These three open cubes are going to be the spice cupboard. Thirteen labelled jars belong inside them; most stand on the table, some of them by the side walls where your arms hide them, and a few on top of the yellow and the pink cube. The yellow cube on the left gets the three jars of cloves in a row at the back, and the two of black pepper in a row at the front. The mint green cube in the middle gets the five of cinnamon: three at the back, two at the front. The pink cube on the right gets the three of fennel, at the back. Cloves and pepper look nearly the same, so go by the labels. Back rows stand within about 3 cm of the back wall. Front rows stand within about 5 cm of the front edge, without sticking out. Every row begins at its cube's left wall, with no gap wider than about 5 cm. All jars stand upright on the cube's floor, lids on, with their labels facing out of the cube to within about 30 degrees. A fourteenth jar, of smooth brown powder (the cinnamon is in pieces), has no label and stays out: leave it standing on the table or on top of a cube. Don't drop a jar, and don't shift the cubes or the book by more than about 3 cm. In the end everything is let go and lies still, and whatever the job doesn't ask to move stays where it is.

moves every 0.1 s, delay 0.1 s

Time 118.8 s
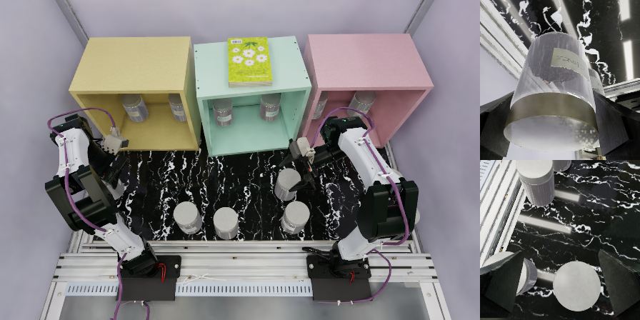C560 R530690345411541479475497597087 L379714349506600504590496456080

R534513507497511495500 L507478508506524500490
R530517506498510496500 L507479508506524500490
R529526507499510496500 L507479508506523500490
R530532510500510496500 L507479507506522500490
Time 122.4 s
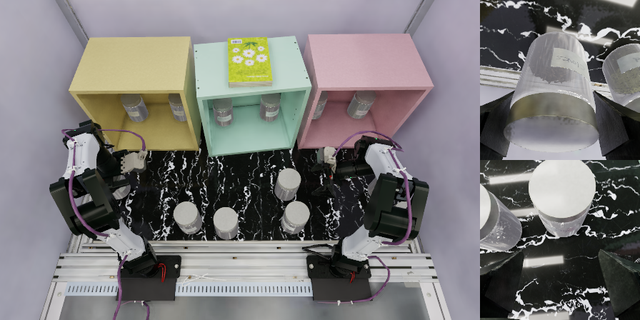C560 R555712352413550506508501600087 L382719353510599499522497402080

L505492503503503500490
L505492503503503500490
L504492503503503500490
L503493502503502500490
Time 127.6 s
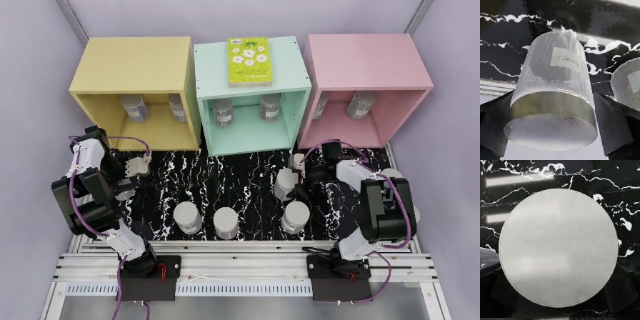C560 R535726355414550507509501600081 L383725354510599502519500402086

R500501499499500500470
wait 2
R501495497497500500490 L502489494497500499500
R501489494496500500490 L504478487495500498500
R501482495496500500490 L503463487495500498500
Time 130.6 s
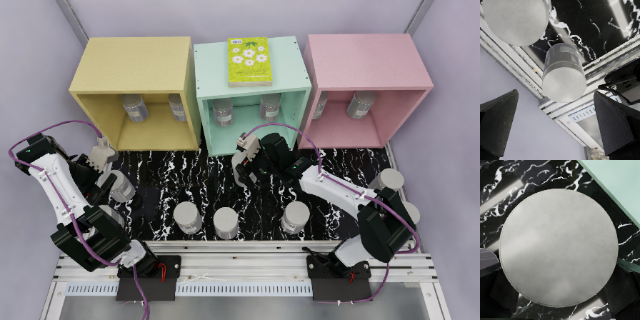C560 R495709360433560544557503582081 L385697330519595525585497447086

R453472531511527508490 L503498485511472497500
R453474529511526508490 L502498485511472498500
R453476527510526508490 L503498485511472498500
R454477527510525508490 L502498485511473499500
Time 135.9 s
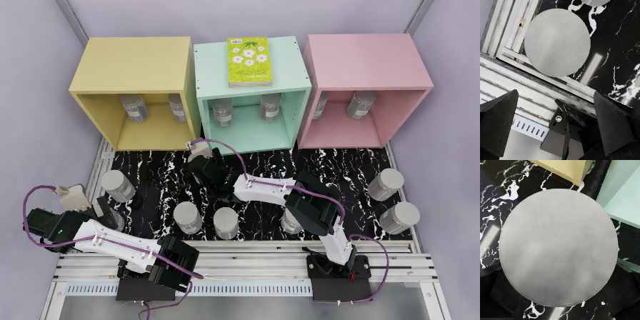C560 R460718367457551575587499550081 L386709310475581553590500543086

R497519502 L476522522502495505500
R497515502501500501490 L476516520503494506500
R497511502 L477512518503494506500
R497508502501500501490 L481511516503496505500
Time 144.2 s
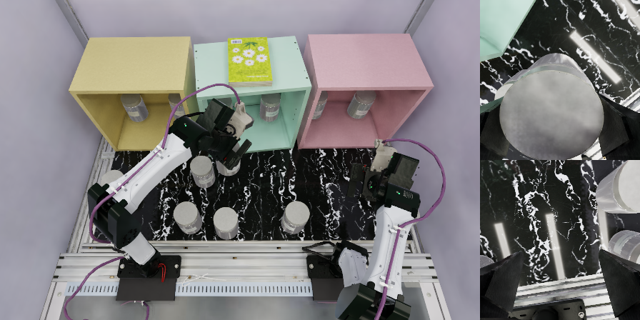C560 R596699339513578561598498481087 L486691364544581537565499424080

R527493499500501502500 L511521523506515497490
R528494500500502502500 L508521524506515496490
R536491500501505501500 L506525524506515496490
R531492501502504501500 L505520521506513497490
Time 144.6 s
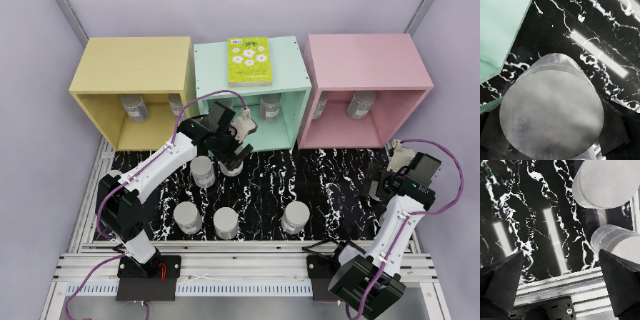C560 R607701338516581556596499474087 L487702369548582531556499417080

R527496505502503500500 L505520519505512497490
R523497509503502500500 L505515517505511496490
R523497511504502500500 L504513516505510496490
R523496511504502500500 L502513515504508497490
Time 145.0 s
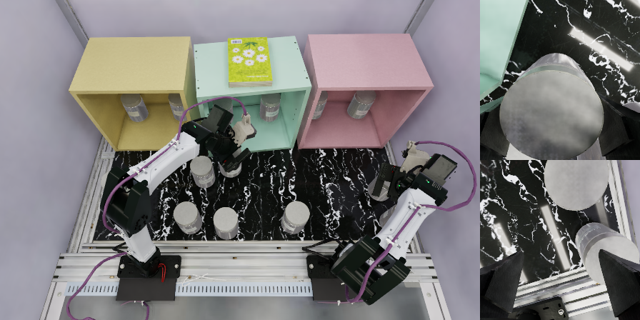C560 R615703338518583553595499468087 L486710372550582527549499413080

R517493509505501499500 L504507512504507497490
R511494509505500499500 L504505510504506497490
R506495509504499500500 L503502509503504497490
R504498508503499501500 L502503508503503497490
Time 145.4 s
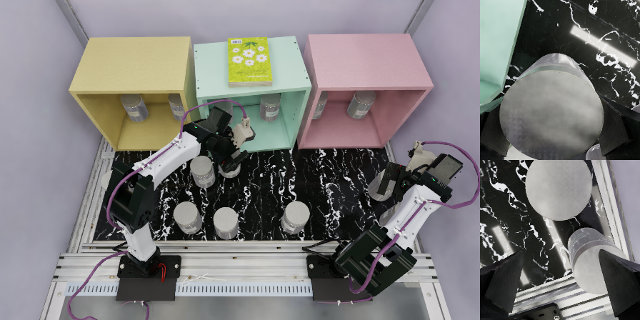C560 R619704339521582553594498466087 L485714373550583525545500411080

R502501507502499502500 L501504508502503497490
R501502506502499502500 L500505507501503498490
R501502505502500503500 L500504507501503498490
R500504504501500503500 L501503507502502498490
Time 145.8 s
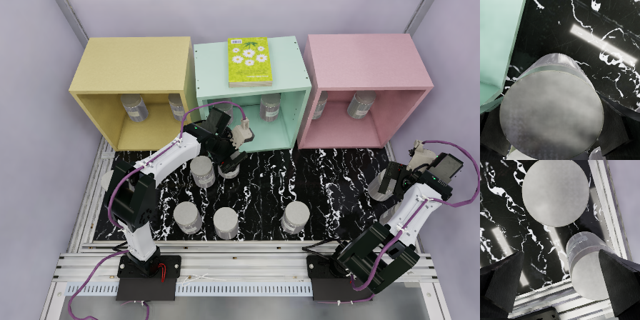C560 R620705340521582553594498466087 L484717374550584524545499411080

R499504503501500503500 L502500506502502497490
R498502502501500503500 L503497506502502497490
R498500501502500503500 L504496506503502497490
R497501500501500503500 L504495506503502497490
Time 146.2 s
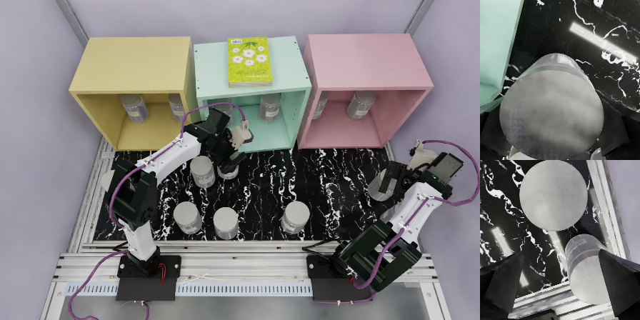C560 R621706341521582553594499466087 L484718374549584523545499411080

R497501500501500503500 L504495506503502497490
R496501501501500503500 L504495506503502497490
R496501500501500503500 L503495505502502497490
R496501501501500503500 L502496504502501498490
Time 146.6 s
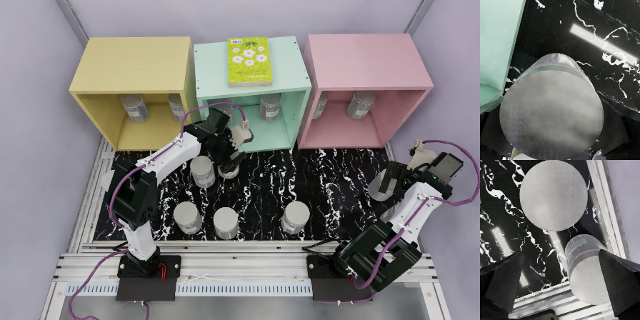C560 R621706341520582553594499466087 L484718375551583524544499410080

R497500500 L502497502
R497501500 L502497501
R498501500 L501498500
R498500499 L501498499
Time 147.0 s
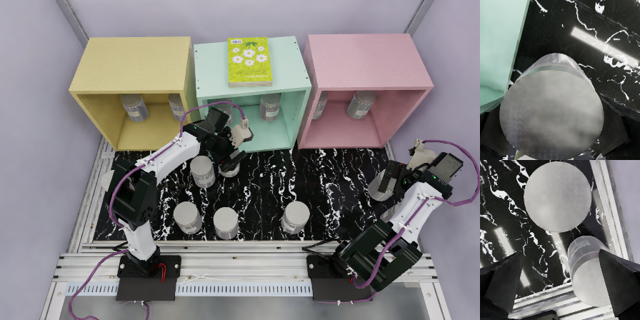C560 R620706342519582554594501467087 L485718376552582525543500410080

L501498499
hold
hold
hold
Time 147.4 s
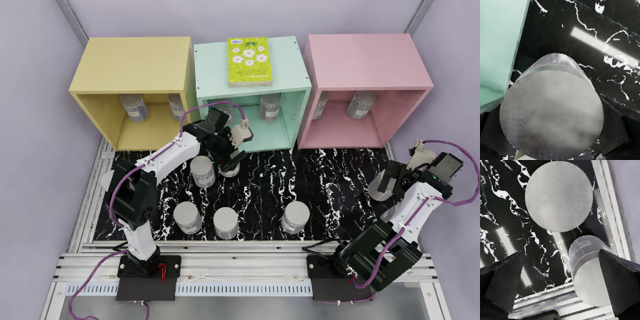C560 R620706342518582554594502466087 L485718375552582525543500410080

hold
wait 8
R506506509502500498500 L501504502
R512513519503501496500 L502510504501500499490
R514525527503501496500 L501516503
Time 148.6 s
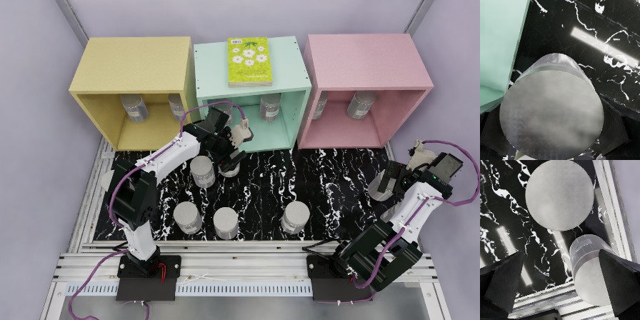C560 R620706342519581555594501466087 L485718376552582525543500410080

R514534529502501497500 L501521503
R511530525 L500522500
R511524522502501497500 L500521499
R511518520502501496500 L501519500
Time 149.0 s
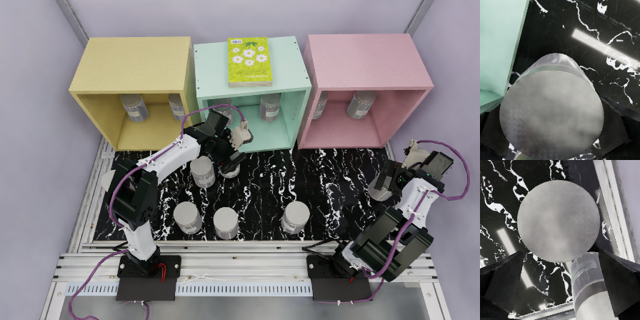C560 R622715348518582554594502466087 L485720376552581526543501410080

R509518517502501497500 L500519499498500500490
R506519514 L500518499
R505515510 L500516499
R503513508500500498500 L500516498
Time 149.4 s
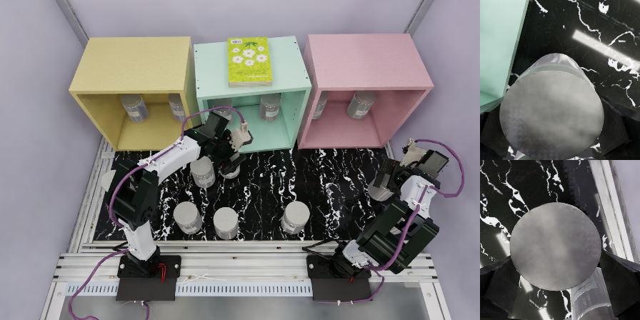C560 R624720352519581555594502465087 L485722376553581527543501410080

R502512507 L500516497497500501490
R501514505499500499500 L500516497497500501490
R500515504498500499500 L500515498497500501490
R500515504498500500500 L499515498497500501490
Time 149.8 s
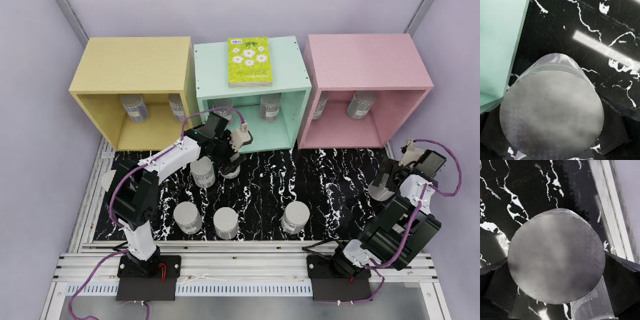C560 R625722354518581555594502465087 L485722376553581527543501410080

R499514504 L499514498497500501490
R499511503 L499510497
R499509502 L500503499
R500507502 L500502499
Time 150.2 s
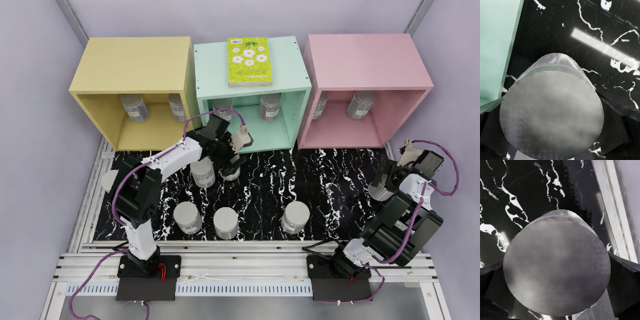C560 R624724354518582555594503465087 L485725376553581525543500410080

R500506501 L499502498
R499507501 L499502499
R499507500 L499502499
R499506500 L499502499
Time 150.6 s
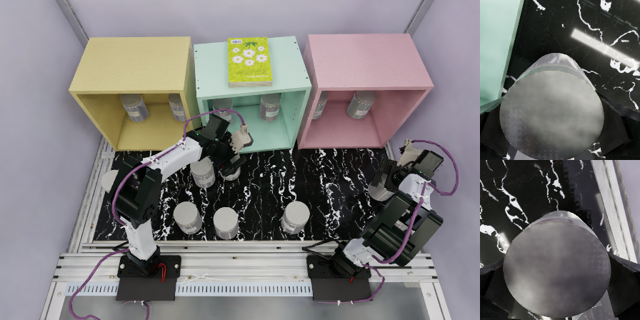C560 R624725355518581555594502465087 L485725376553581525543500410080

R500504500 L499502499
L499502499
L499502499
L499501499
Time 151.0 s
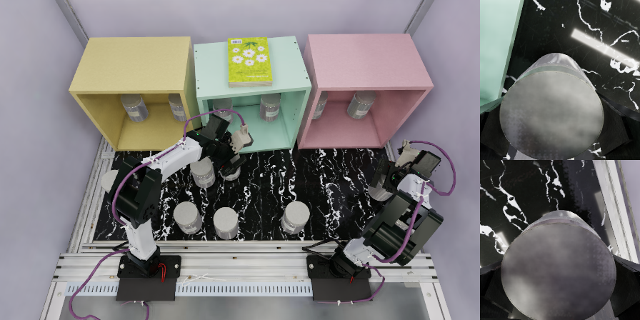C560 R624726355519582554594501465087 L485725376553581525543500410080

L499501499
L499501499
L499501499
L499501499
L499501499
L499501499
L499501499
L499501499
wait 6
R500500500499499500463 L499498499500500501514
R500500500499499500463 L499495499500500501507
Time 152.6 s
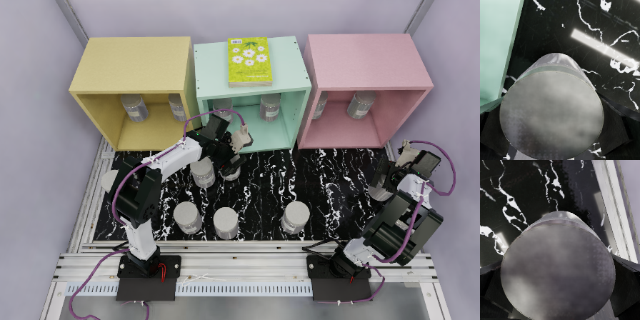C560 R624726355519582554594501465081 L485725376553581525543500410080

R498495497498499501469 L499495499500500501507
R496490495497499502469 L500494500
R496482495497499502469 L496483496500501500500
R497474496497500502490 L489475491499501501500
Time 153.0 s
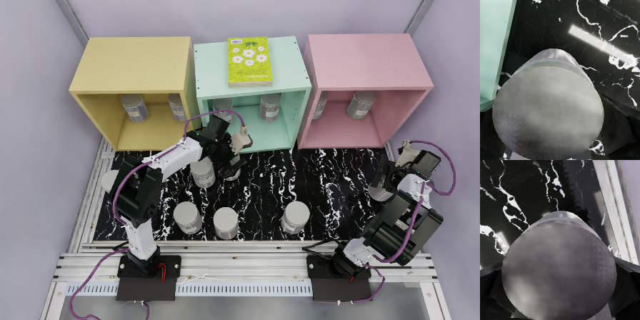C560 R624726354518583553594502465081 L484727374551583522543498410086

R499469499 L484461488
R503465504502500498490 L482446490501500500500
R506466507504501496490 L487437496505501498500
R504466508505501495490 L490428502509498495500
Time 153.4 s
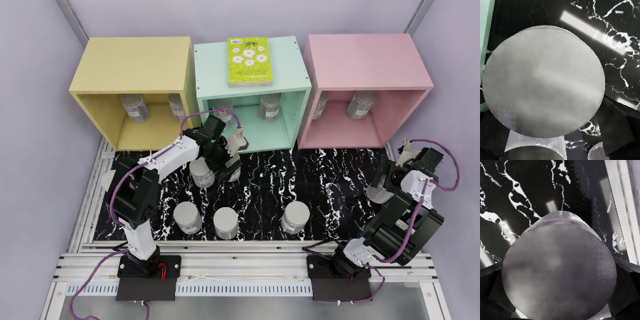C560 R622723352514586549594505465081 L478722369547587516546492411086

R502466509506502494490 L491429503511495495500
R501466511506503494490 L489432502511493495500
R496465513507504494490 L493435504513488493500
R491465515507505494490 L496439506515483492500
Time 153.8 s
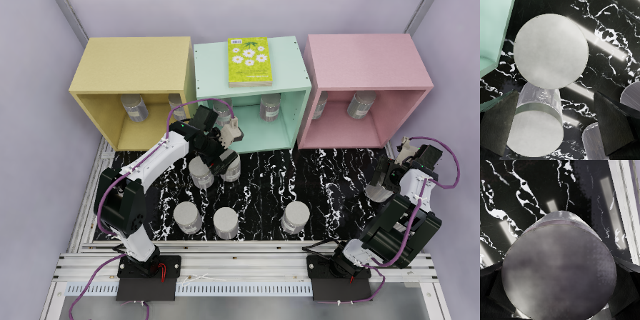C560 R619720352514586548594504465081 L476708368550584523549494413086

R483466517507505494490 L497448505515482493500
R477468517507506494490 L498457504515483494500
R472471517506507495490 L497468504513485496500
R469474516505508495490 L497476502511487497500
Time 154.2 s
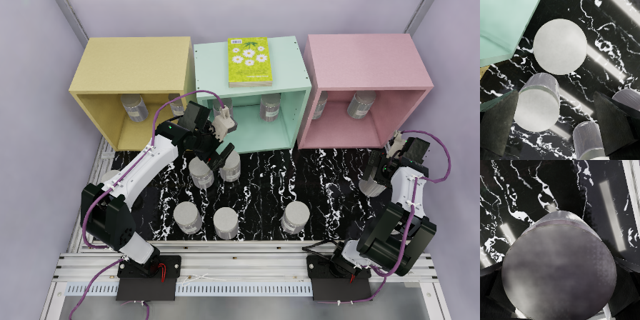C560 R610715357516585551594503465081 L474698368549579537562498422086

R466478514505508496490 L497477504511487497500
R466480513505509496490 L495476504512487496500
R467480513505509497490 L494475504513486496500
R467481513505509497490 L494474504514485495500
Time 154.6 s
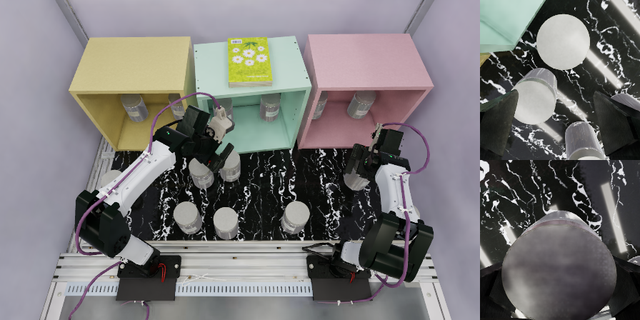C560 R596713361518584550593501465081 L472698366545579543571499429086

R467481514505509497490 L492474504515483495500
R467479516506509497490 L490476504515482495500
R468477519506509497490 L484477503516478495500
R468476522507509497490 L480478503516476495500
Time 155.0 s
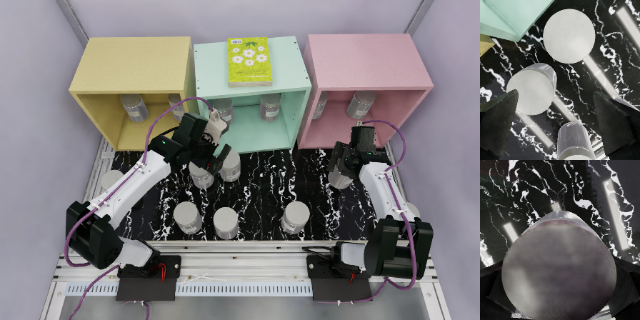C560 R581713362519585549593500464081 L469697364539576552580501440086

R468478523506509497490 L474480501517472495500
R467480522506509497490 L471482500517470495500
R466481521506509497490 L468484498518469495500
R466481522506509497490 L467484498518469495500
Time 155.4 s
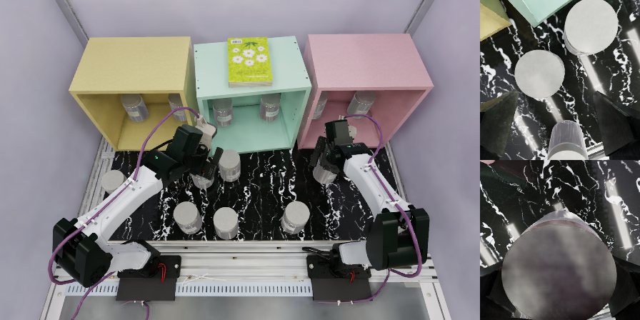C560 R569711366520585549593500463081 L463698360528572563590503457086

R468481522506508498490 L466484499518469496500
R471482522506508498490 L465484500518468496500
R476484521507507498490 L464485500518468497500
R478485520507506498490 L463487498518468497500
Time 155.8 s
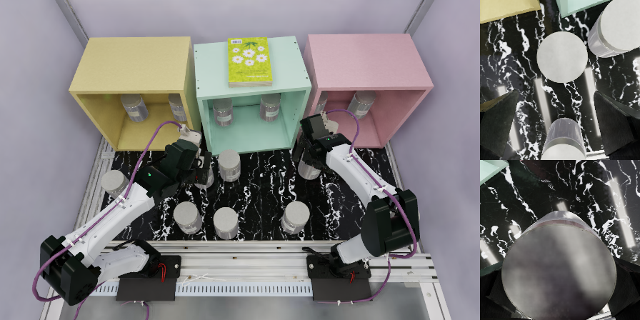C560 R555711370521585548592499461081 L452699356508566575599505485086

R482489519507505498490 L463488498518468498500
R485491520508505498490 L462488497518468498500
R490497518508504498490 L461490497517467499500
R493501519508504498490 L459492496517467500500
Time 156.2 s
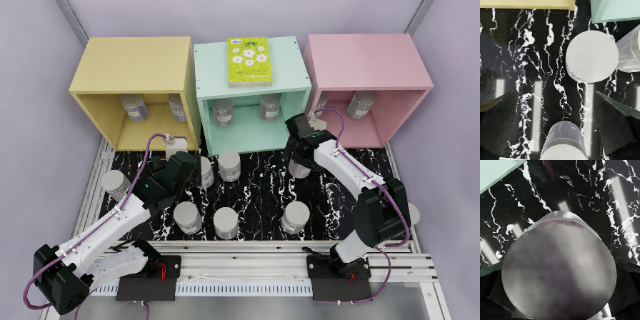C560 R548714372522585547592498461081 L444700354489558580599504511086

R498502517508504498490 L458494495516468501500
R502506513506503498490 L457495494516468502500
R505503509505503497490 L457495494516469503500
R506500508505503497490 L458495494516469504500
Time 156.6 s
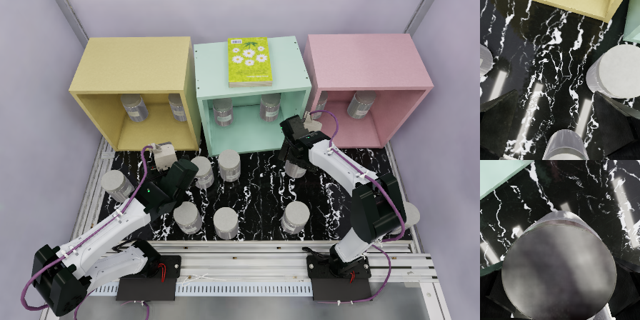C560 R546717373521585548592499460081 L435703351467552579593503537086

R506495509505503497490 L457498494515469505500
R505493509506503497490 L457500494514469506500
R506494508505503497490 L455501494514469507500
R506494508505503497490 L454500494514469508500
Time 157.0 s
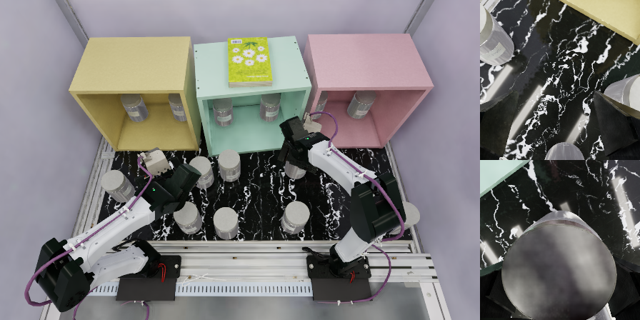C560 R546717374522585549592499460081 L426707349447547571580501560086

R505494507505502498490 L453499494515470509500
R504495506504502498490 L453499493514471510500
R503496504 L455498493513473510500
R502497501 L459496494512476511500
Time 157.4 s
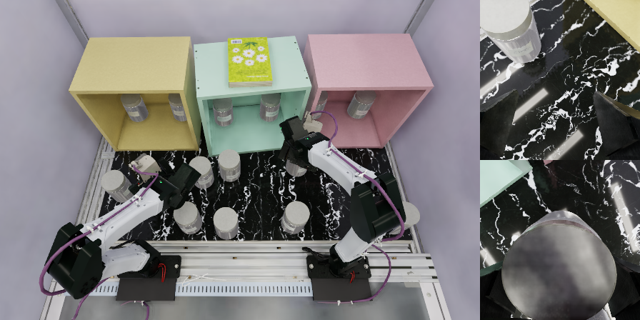C560 R547717375525582551591499458081 L416711348430542557563500578086

L467493495511481511500
L472491497510485511500
L476488499509489510500
L478486500508491510500
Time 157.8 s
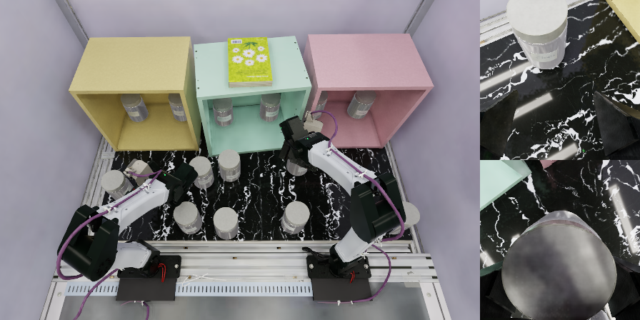C560 R548716376526582552591498458081 L408715345417537541544499590086

L481485501507493510500
L485485501505495510500
L486485502504496510500
L486484503504496510500
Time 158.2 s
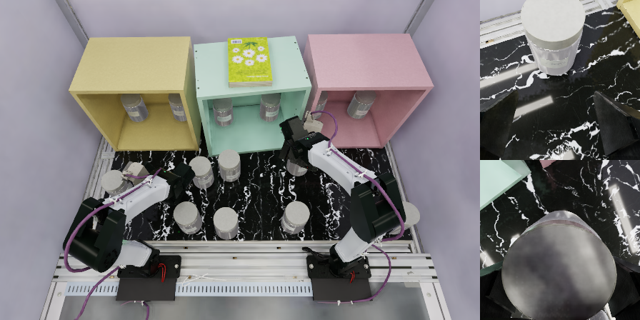C560 R548717375526582552591498458081 L404717344413536535537499593086

L486484505503496510500
L488483506503498510500
L491480508504500509500
L494478508505501508500
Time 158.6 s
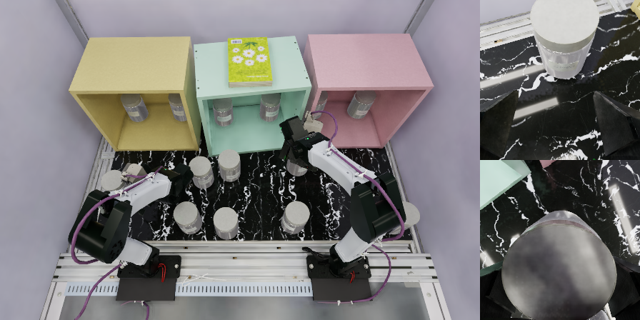C560 R548716375525582552591498458081 L402719343411534529532502595086

L495477509505502508500
L495477509505502508500
L495478509505502508500
L495480508505502507500
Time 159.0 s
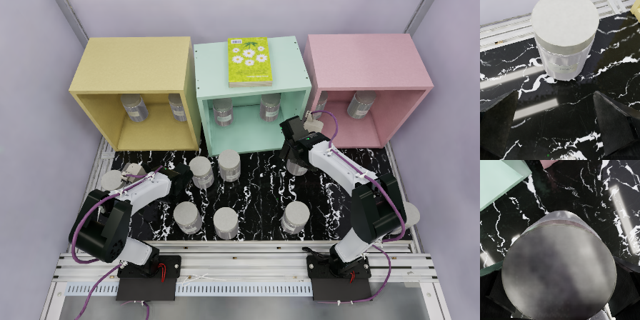C560 R548716376525581552591499458081 L402717344410533530532501595086

L496484505504502506500
L497489502503501505500
L498493501502501503500
L499497501
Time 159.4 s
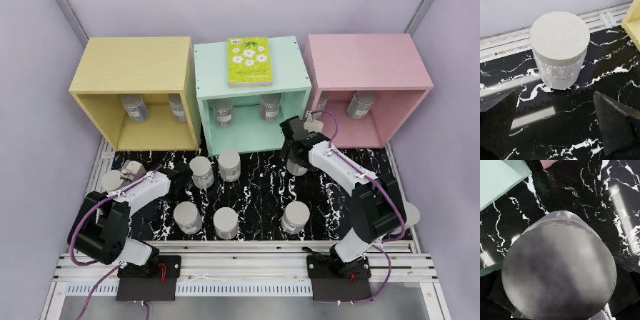C560 R548716376525581552591499458081 L401714345409527532533500594086

hold
hold
L501502500
L501503500
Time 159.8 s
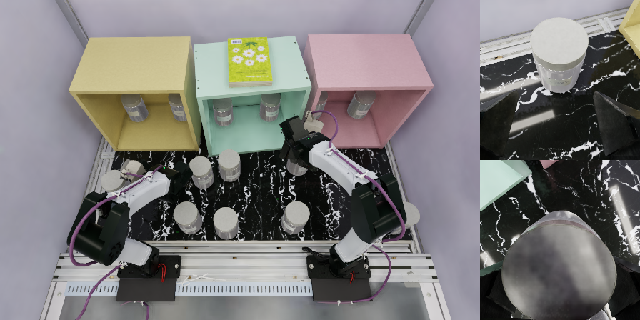C560 R548716376525581552591499458081 L400713345409526532533499594086

L501503500
L501503500
L501502500
L501502499
L501502499
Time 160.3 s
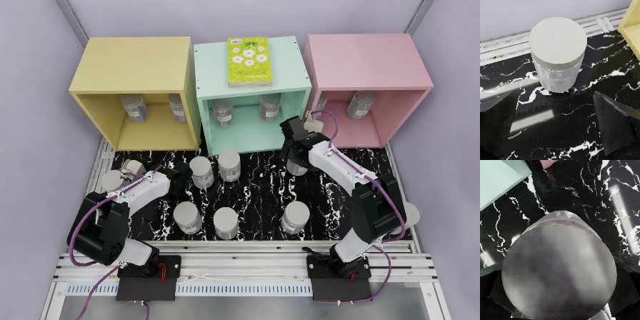C560 R548716376525581552591499458081 L400713346409526533533499594086

L500502499
L500502499
L500502499
L500502498
L500502498
L500502498
R499506502 L498504503
R498512504501500501490 L496507507499501499500
R498518504 L493509509
R498523504 L489510509
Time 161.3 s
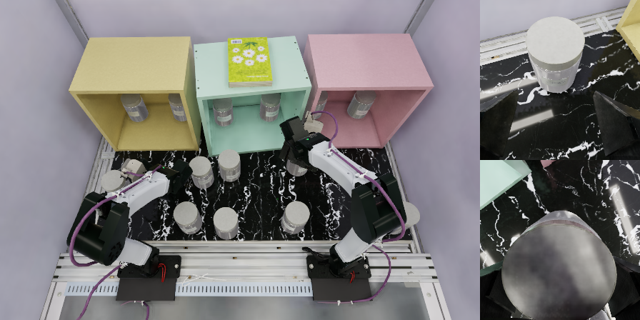C560 R548717375525582552591499458081 L400713347409526533534499594086

R498523504501500501490 L489510510
R498522505501500500490 L488510511501502500500
R498516506 L488510512
R498512506 L488509512
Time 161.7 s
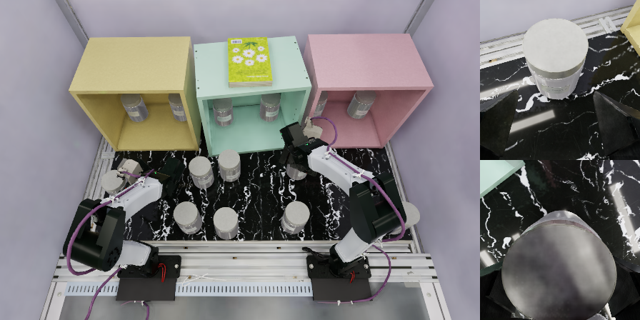C560 R548723374525582551591499458081 L395717348409526533534501594086

R498508507 L488508514503502499500
R498507506 L488508515503502499500
R498507505 L487509515503502499500
R499507504 L486508516504502499500
